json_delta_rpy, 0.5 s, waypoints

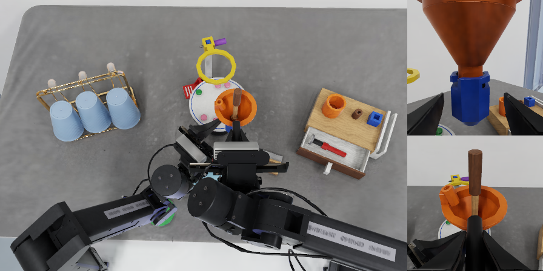R 251 -39 344, 94 1 -35, 1 -100 0, 15. L 306 -35 247, 71 -68 16, -69 -72 1, 58. Camera -2 2 976, 37 3 -93, 2 -100 -2

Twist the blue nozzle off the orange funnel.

{"right": {"position": {"x": 0.0, "y": 0.0, "z": 0.1}, "rotation": {"roll": 0.0, "pitch": 0.0, "yaw": -0.1}, "grip": 0.00}, "left": {"position": {"x": 6.8, "y": -4.2, "z": 1.7}, "rotation": {"roll": -0.4, "pitch": 0.1, "yaw": 0.2}, "grip": 0.19}}
